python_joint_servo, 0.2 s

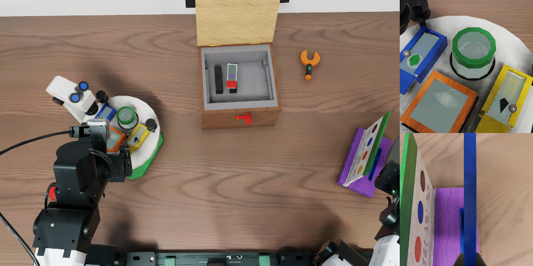R joints -41 43 34 -33 -9 -9, 208 -401 187, 65 -38 -65, -49 -87 1, 4. L joints -6 40 35 -34 -2 -1, 256 236 209, 78 -3 -63, -3 -100 1, 74. Camera 19 23 914, 35 2 -94, 0 -100 -2
right.servo_j([-0.719, 0.744, 0.592, -0.570, -0.160, -0.154])
right.gripper.move(0.004)
left.servo_j([-0.097, 0.705, 0.609, -0.587, -0.036, -0.026])
left.gripper.move(0.074)

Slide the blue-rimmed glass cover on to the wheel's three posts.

right.servo_j([-0.619, 0.702, 0.696, -0.516, -0.051, 0.027])
right.gripper.move(0.000)
left.servo_j([-0.046, 0.716, 0.772, -0.826, -0.033, -0.029])
left.gripper.move(0.063)
